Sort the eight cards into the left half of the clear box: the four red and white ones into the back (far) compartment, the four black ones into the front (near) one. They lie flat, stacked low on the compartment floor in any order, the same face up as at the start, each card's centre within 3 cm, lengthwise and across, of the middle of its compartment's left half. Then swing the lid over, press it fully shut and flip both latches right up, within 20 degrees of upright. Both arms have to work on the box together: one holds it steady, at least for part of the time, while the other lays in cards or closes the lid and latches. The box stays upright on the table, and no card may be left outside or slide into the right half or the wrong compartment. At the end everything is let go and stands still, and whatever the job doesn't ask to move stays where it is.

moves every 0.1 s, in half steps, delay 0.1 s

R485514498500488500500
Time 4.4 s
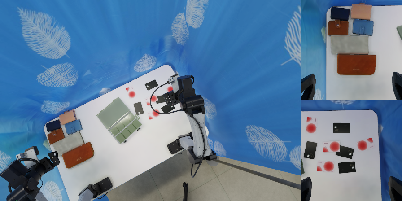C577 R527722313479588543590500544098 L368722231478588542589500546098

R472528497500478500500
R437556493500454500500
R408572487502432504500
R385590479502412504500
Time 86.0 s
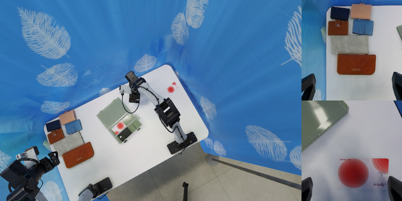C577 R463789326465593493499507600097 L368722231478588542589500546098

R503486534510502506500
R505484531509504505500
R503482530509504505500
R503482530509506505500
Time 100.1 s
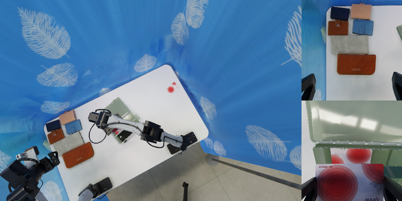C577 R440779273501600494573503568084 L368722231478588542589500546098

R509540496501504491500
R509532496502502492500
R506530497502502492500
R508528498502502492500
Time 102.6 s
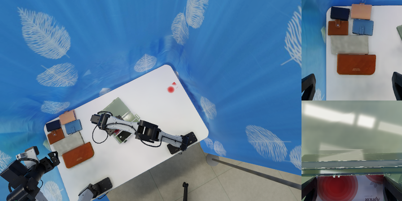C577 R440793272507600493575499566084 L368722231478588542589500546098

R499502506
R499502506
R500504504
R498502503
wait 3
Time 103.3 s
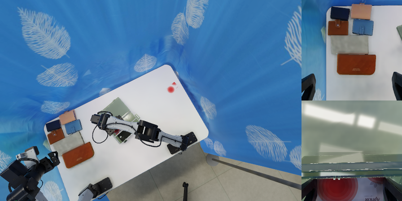C577 R440794272507600493575499566084 L368722231478588542589500546098

hold
hold
hold
R500498500500500500514
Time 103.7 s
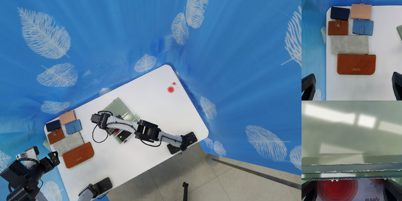C577 R440794273507600493575500566084 L368722231478588542589500546098

R500498500500500500507
hold
hold
R500474500
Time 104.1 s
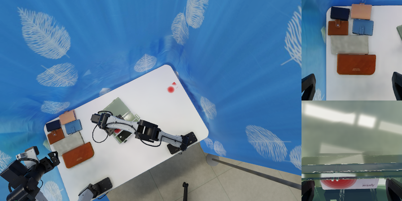C577 R440794272507599493575500566091 L368722231478588542589500546098

R500452500
R508410514504506505500
R517382526507514509500
R561394562516538516495
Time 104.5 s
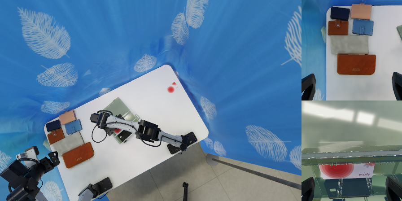C577 R442789273511599491576498565091 L368722231478588542589500546098

R593406594526558527495
R633426613532572521494
R651452617534578513494
R655474615534580506494
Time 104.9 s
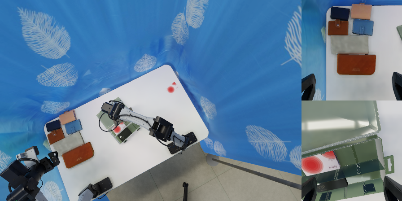C577 R458778287499600499592502539084 L368722231478588542589500546098

R657480611536580502494
R655476615538580499494
R657474616540580496494
R657474616539580493494
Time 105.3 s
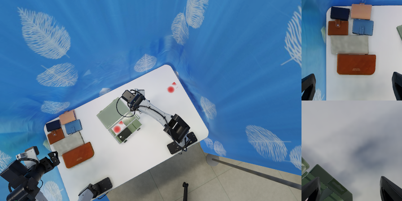C577 R483778306501599514600500496076 L368722231478588542589500546098

R660474615539580488494
R661474613537578485495
R662474612537578480500
R650486600531570479500
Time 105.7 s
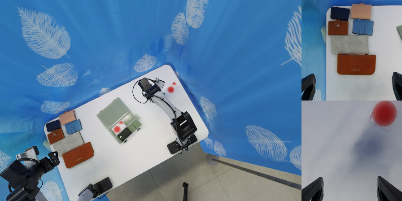C577 R508777325515595526588499453069 L368722231478588542589500546098

R635500594528562477500
R600528571522540483500
R575548549517522487500
R552544519509510489500
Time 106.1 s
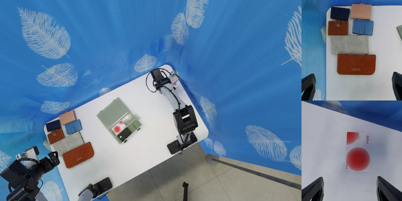C577 R527780340530590531569502428068 L368722231478588542589500546098

R540544496497502489500
R526528495499498490500
R520516498501498491500
R516508496498498492500
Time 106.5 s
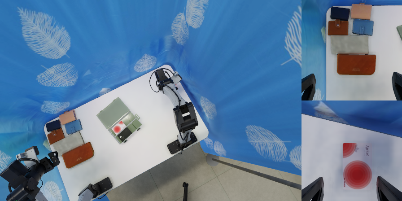C577 R532787341532589532567503425068 L368722231478588542589500546098

R515504495498498492500
R512502495498496492500
R510500494500496493500
R510500494500496493500
